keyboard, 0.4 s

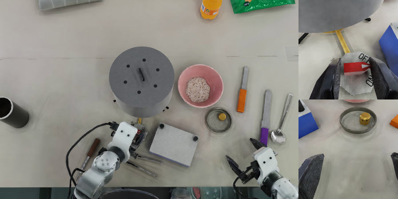R 258 886 120, -50 46 74, 84 2 55, 81. L -33 891 178, 46 57 68, 85 -6 -52, 31. Camera 923, 0 96 29, 100 0 0

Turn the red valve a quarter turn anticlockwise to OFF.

L> a1 r1 k1 q8 x31
